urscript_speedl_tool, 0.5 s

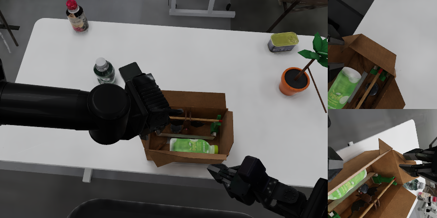R 133 733 134, -67 59 44, 55 -1 84, 0. L -35 713 236, -3 100 -2, 89 3 45, 29. Camera 896, 0 92 39, 100 0 0

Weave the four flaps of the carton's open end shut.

speedl(in_tool([0.000, 0.000, 0.000, 0.00, 0.00, 0.00]), a=5) # right
rq_move(254) # right
speedl(in_tool([0.068, -0.051, -0.094, -0.43, 0.31, 0.93]), a=5) # left
rq_move(185) # left
